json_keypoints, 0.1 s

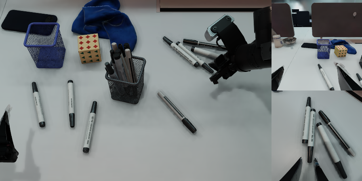R 461 -193 48, 46 45 -77, 68 -73 -2, 21. L 247 291 159, 100 -3 -1, -3 -100 1, 88. Camera -24 -16 687, 53 3 -85, 1 -100 -2
{"right": {"points": [406.2, -247.3, 139.5, 447.1, -178.0, 48.2, 475.4, -208.3, 47.2]}, "left": {"points": [127.1, 294.6, 160.9, 245.6, 237.6, 159.8, 248.5, 345.2, 158.8]}}

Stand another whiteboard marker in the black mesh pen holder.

{"right": {"points": [410.9, -238.2, 116.2, 455.3, -170.2, 25.5, 482.3, -201.0, 24.9]}, "left": {"points": [127.1, 294.6, 160.8, 245.6, 237.6, 159.8, 248.5, 345.2, 158.9]}}
